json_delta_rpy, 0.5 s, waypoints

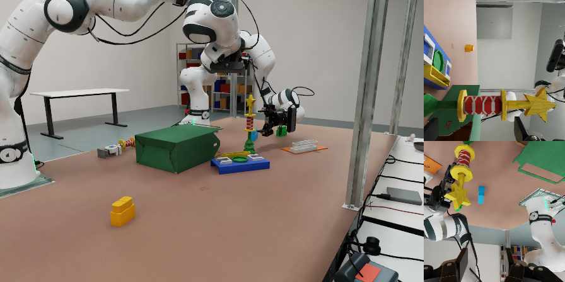R 467 158 382, -34 77 -54, -91 -40 1, 49. L 511 308 157, -18 -98 0, 0 0 100, 89. Camera 1120 -907 397, -57 79 -24, 81 58 0

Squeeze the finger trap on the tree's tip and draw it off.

{"right": {"position": {"x": -0.1, "y": 0.0, "z": 0.1}, "rotation": {"roll": 0.1, "pitch": -0.2, "yaw": 0.1}, "grip": 0.56}, "left": {"position": {"x": -9.5, "y": -45.2, "z": -0.2}, "rotation": {"roll": 0.0, "pitch": 0.0, "yaw": -0.1}}}
